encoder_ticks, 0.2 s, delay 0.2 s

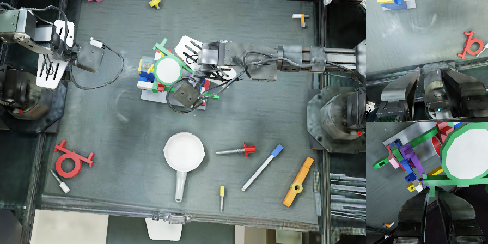R joints -2 7 -2 -16 69 -59, 71 -21 221, 27 26 -93, 42 83 36, 8. L joints 3 -33 25 0 91 10, 17 272 262, 0 -11 -99, -99 13 -1, 26. Camera -272 -11 1031, 23 1 -97, 7 -100 0
2023,2122,2028,1865,2835,1375,8,2083,1672,2328,2044,3086,2165,26

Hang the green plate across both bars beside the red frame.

2190,2043,2122,1768,2735,1149,0,2143,1837,2228,1827,3062,2415,27
